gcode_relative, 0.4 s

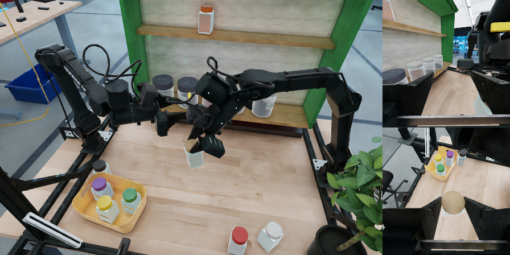R -122 34 230, -19 57 -80, 95 31 0, 43. L -33 89 295, 47 -88 -6, -88 -47 3, 74. Camera -593 -34 717, 74 11 -66, 16 -99 1

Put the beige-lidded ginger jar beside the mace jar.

T1 G91 G1 X69.8 Y-24.6 Z45.7 A2.2 B1.1 C4.0 S26.1
T2 G91 G1 X2.8 Y-25.7 Z-6.0 A0.2 B-2.1 C5.0 S73.8
